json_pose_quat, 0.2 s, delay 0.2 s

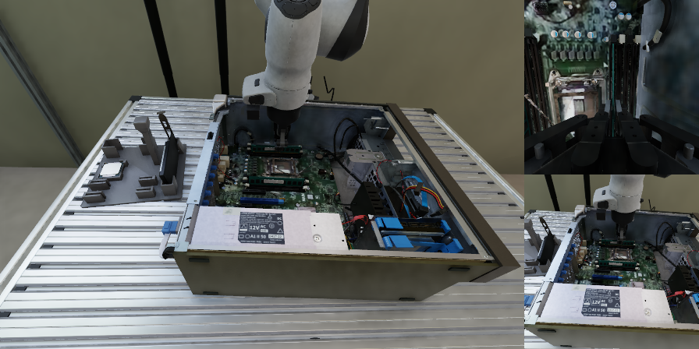R 263 110 72, -19 -7 -98, -85 -49 20, 4. Camera 709 295 453, -62 -32 -72, -50 86 5
{"arm": {"position": [0.263, 0.110, 0.072], "rotation": [0.078, 0.861, -0.499, -0.064], "gripper": 0.004}}

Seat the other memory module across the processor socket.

{"arm": {"position": [0.262, 0.109, 0.071], "rotation": [0.077, 0.861, -0.499, -0.064], "gripper": 0.000}}
